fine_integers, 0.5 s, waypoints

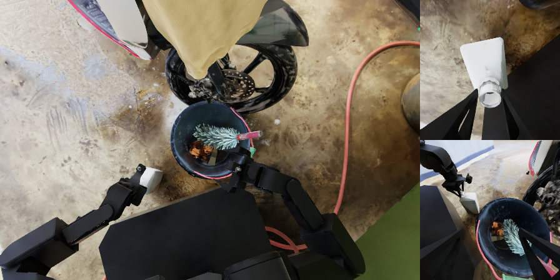R 263 -222 361, 52 67 -53, 79 -62 0, 99. L 288 111 213, 5 -4 -100, -71 -71 0, 42. Camera 245 -178 1155, 14 -4 -99, -33 -95 -1
26349,-22181,36103,-21798,-10573,-12118,9925,28755,11113,21341,28800,-11970,900,4158

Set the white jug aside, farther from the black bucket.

26360,-22208,36089,-21798,-10573,-12120,9925,29103,21959,21543,28707,-12081,1280,0
